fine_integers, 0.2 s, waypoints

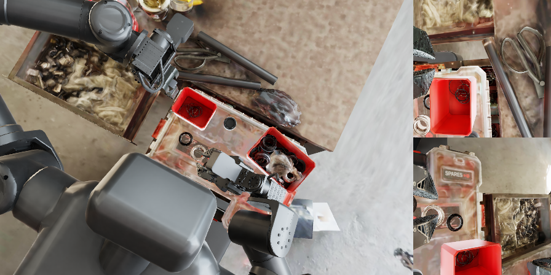R 203 -10 113, 0 65 -76, 100 0 0, 24. L 313 171 161, 0 0 -100, -4 -100 0, 15. Camera 148 -50 1061, 12 7 -99, 50 -87 0
20279,-953,11268,-18071,-18102,-6671,2397,31338,17127,16109,-31399,595,70,1532

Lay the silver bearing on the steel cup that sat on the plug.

done
